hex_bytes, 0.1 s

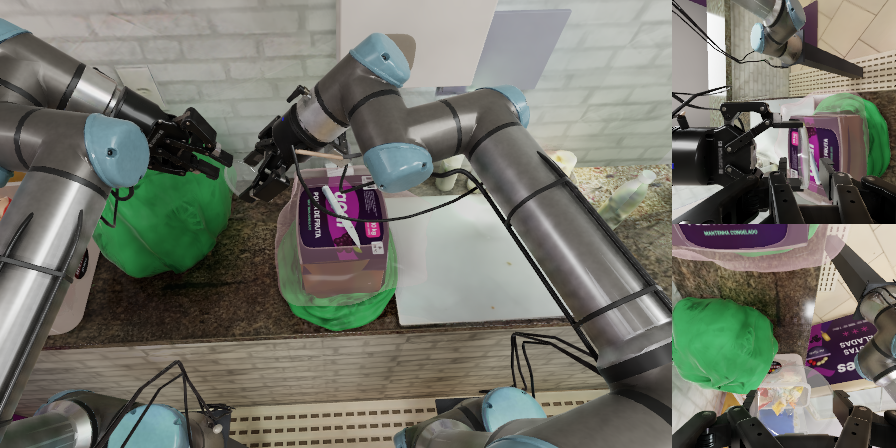R -154 523 449, -70 71 -4, 4 -1 -100, 77. L -193 483 446, 71 71 3, -71 71 -3, 36. Camera 981, 0 83 56, 100 0 0

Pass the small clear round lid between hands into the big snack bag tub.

80080080080080080095B801803819800800800973
